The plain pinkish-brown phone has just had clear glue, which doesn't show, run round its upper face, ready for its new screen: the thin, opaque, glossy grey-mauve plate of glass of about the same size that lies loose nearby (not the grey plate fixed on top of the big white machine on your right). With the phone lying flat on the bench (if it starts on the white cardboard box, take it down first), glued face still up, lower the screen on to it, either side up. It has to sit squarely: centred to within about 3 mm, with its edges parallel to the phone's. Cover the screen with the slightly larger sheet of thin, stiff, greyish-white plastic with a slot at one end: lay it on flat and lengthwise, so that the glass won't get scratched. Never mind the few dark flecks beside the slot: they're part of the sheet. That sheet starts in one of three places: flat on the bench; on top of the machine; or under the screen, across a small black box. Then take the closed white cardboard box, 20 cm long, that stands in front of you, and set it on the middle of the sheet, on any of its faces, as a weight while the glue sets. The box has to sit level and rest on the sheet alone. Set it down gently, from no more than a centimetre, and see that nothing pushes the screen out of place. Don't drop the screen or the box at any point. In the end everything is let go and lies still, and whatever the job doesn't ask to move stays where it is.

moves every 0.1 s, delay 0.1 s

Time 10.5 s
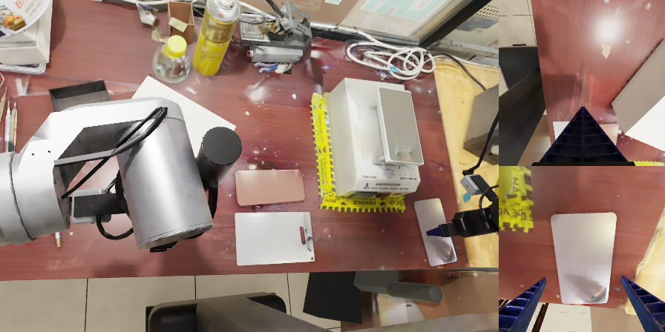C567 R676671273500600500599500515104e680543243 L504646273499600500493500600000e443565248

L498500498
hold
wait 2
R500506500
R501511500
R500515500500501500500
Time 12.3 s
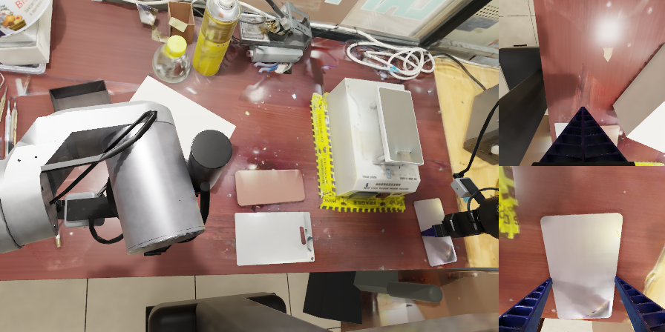C567 R676678273500600500599500514087e679549243 L504646272500600500493500600000e442564247

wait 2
R499494500
R499487500
R496473501500497500490
R492464500500494500490
R487454502500491500490
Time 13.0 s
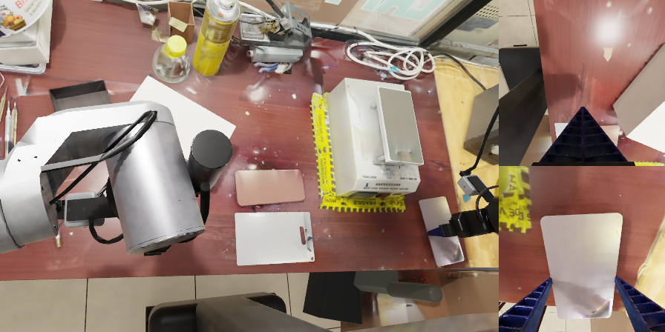C567 R675668273501600500598499519087e679541242 L504646272500600500493500600000e442564247

R483448502500490500490
R482445504500489501490
R482445503500489501490
R483444504501489500490
R482445503500489500490
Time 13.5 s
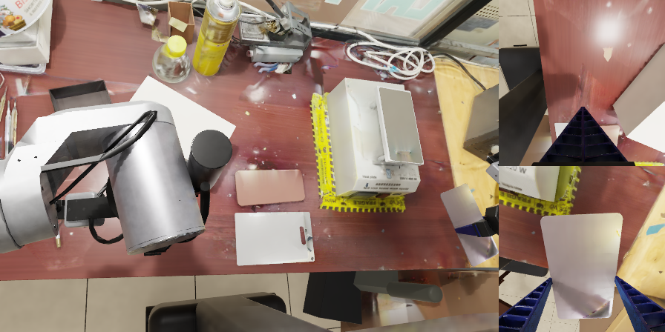C567 R667640274500600500593500536087e676520237 L504646272500600500493500600000e442564247

R476449504500488500490
R470452505501487500490
R458465506501483500490
R450476507500480500490
R443488507500481501490
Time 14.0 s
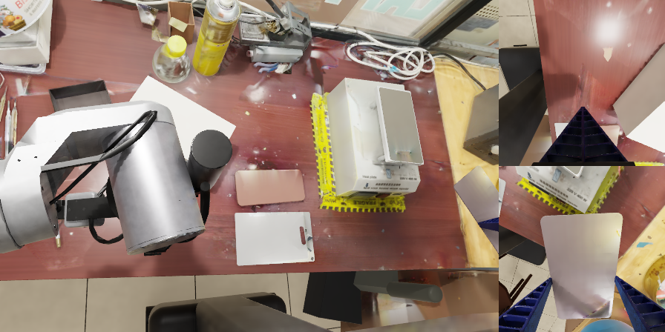C567 R649619277501600499580500560087e672514237 L504646272500600500493500600000e442564247

R442495509501482501490
R440498508501482501490
R440498509501482501490
R440498509501482501490
R441499509501482501490
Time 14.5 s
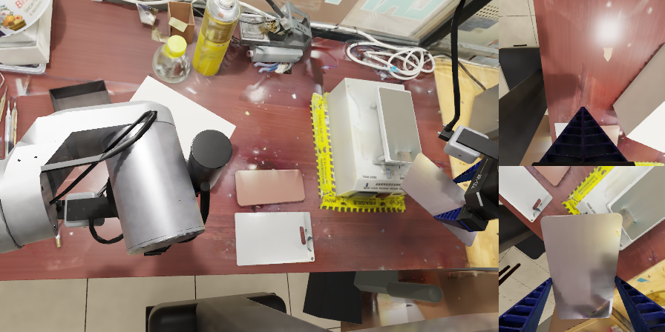C567 R619618282501600500558500581087e672544257 L504646272500600500493500600000e442564247

R442500508500482501490e454522555
R443501508500483500490e450508549
R447510508501482499490
R450520507501481499490
R461535504499484499490
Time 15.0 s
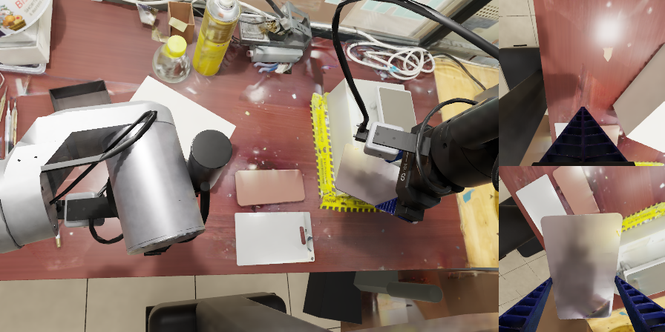C567 R590622287500600501528499596087e651559281 L504646272500600500493500600000e442564247

R470545503499487500490e473510511
R480552500499489499490e481508506
R486553502500489498490
R486555499499489499490
R486556499499490500490
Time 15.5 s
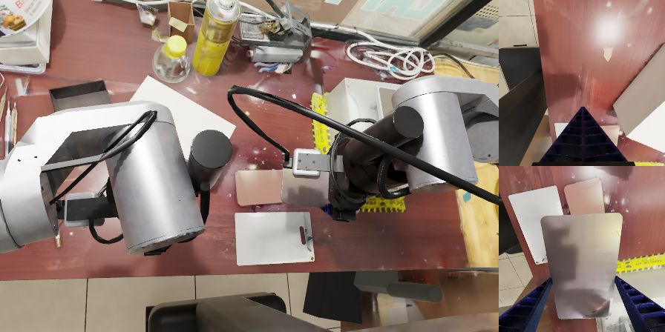C567 R577649290500600501506499600087e637569285 L504646272500600500493500600000e442564247

R487552500499491499490
R488548500499491499490
R492534500500494499490
R497522500500497499490
R497510500
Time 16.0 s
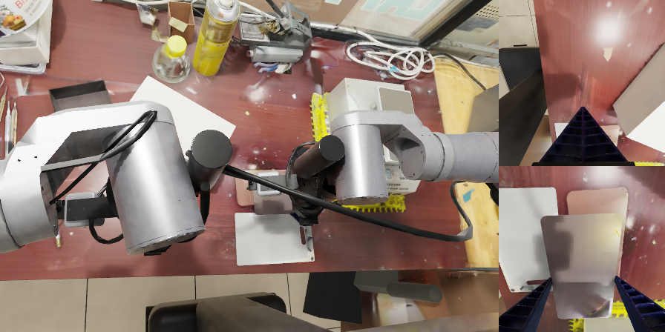C567 R572669290500600500493500600087e629579283 L504646272500600500493500600000e442564247

R500503499
hold
hold
R496502503
R493505506
R488507509
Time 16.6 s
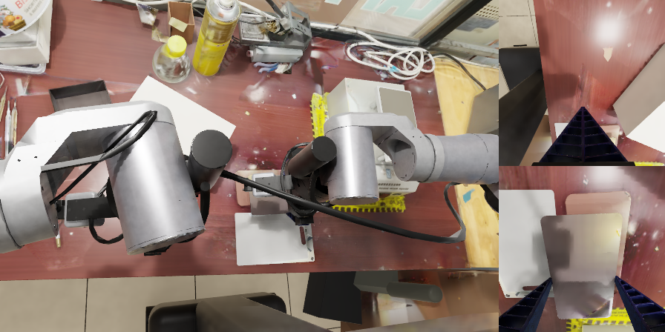C567 R570671291500600500492500600087e627580283 L504646272500600500493500600000e442564247

R485509511
R487508510
R491507508500499500490
R496506504
R499504501
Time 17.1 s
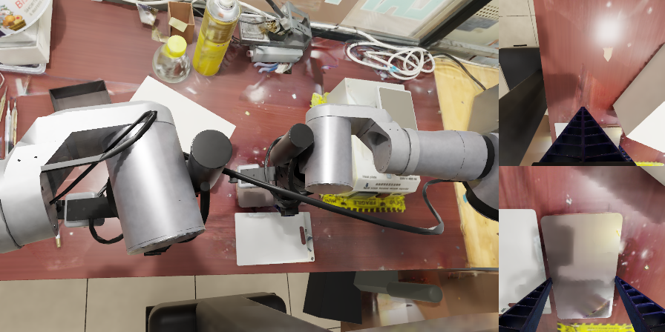C567 R565675296500600500491500600087e621582284 L504646272500600500493500600000e442564247

hold
hold
hold
hold
R500500500500500500514 L504502500
R500500500500500500509 L508505499
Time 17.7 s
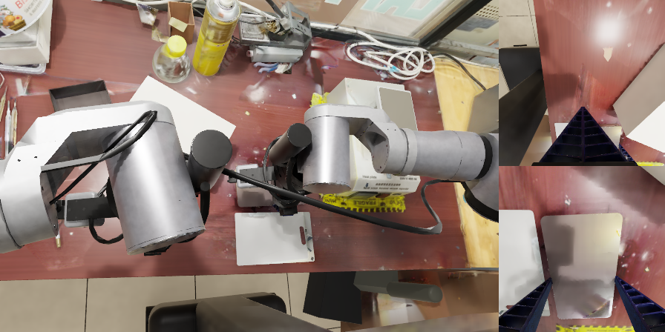C567 R565676296500600500491500600090e621582284 L504646273500600500493500600000e444566247

R500498500500500500512 L517512498500500499500
R500495500500500500506 L524518497
R506487495500500500494 L532524495500501499500
R512480490500501500492 L537528494500501498500
R524482478500501501467 L540530493
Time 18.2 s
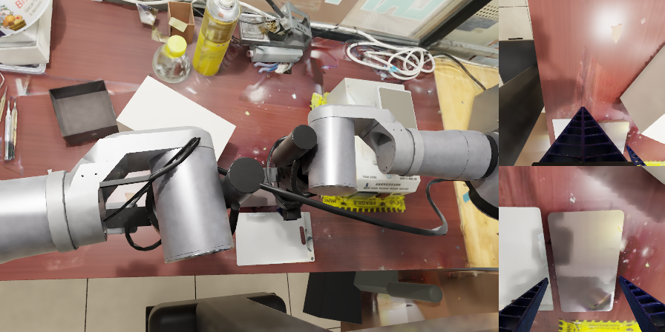C567 R567671293500600500492500600094e626581283 L518656271502600501493499600000e452578251

R534486468500501502471 L539530493499501499500
R541497460499501502461 L539530493e533535502
R541504459499501502475 L538530493499501499500e534533498
R537512463498501502486 L533526493
R530516468498501502500 L527522495499500499500
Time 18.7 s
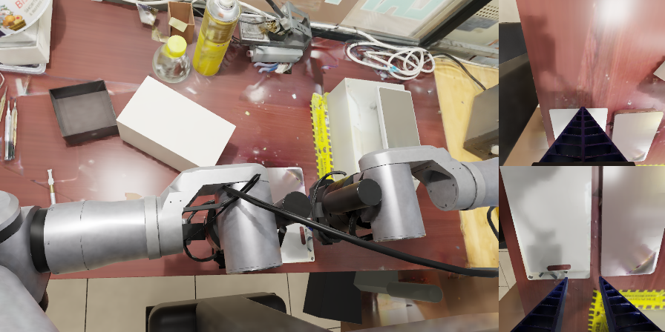C567 R585671275496600500494500600042e644579277 L538670267505600500495500600000e467593253

R521513479e521506481 L518515497
R514508486e513505486 L510510497
R506503495 L504505499
R502501499 L502502499
hold
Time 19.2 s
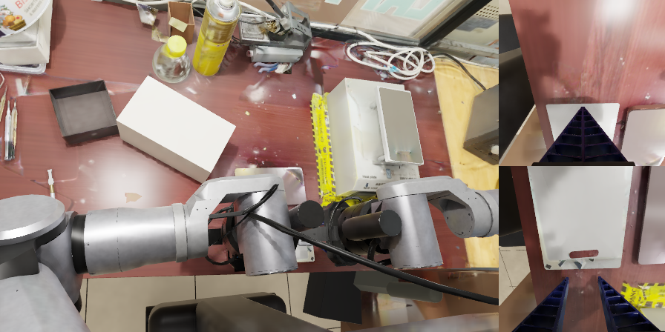C567 R591675269495600499495501600042e651581270 L543675266505600500495500600000e473597253

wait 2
R500505500 L501506500
R500511500500501500500 L501512500
R500509498 L500510498
R501505499 L499505498
R501503499 L499503499
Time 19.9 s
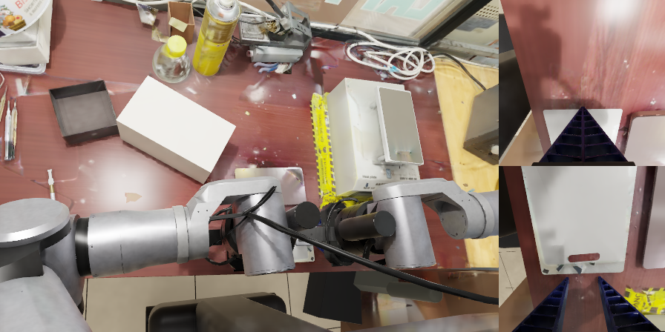C567 R591678269495600499496500600042e651582269 L544678266505600500495500600000e474598252

R501503499 L499503499
L499502499
L499501499
L499501499
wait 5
R498501499
R496500498
R494500498
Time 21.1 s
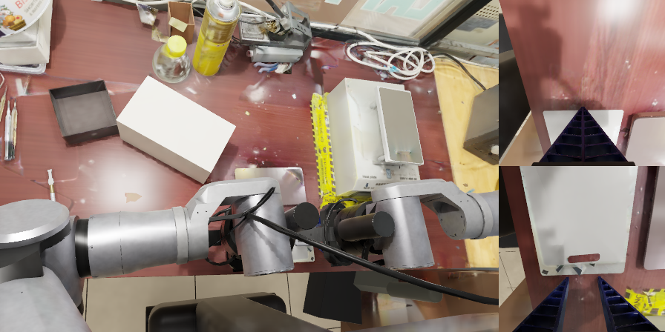C567 R591678269495600500495500600041e650582269 L544678266505600500495500600000e474598252

R500500500 L500500500
R500500500
hold
hold
hold
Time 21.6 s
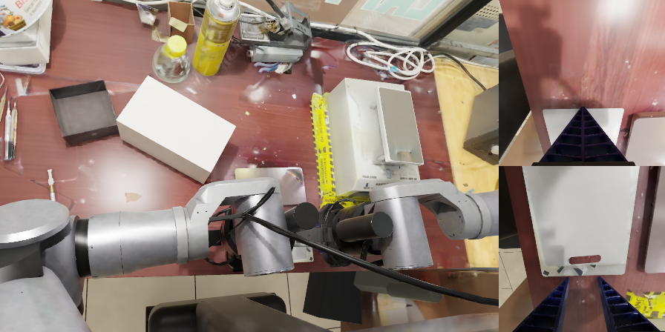C567 R590678268495600499495501600041e650582269 L544678266505600500495500600000e474598252

R503497501 L499497500
R504493501 L498493500
R505491501 L497491501
R504491501 L497491502
R503495501 L498494502
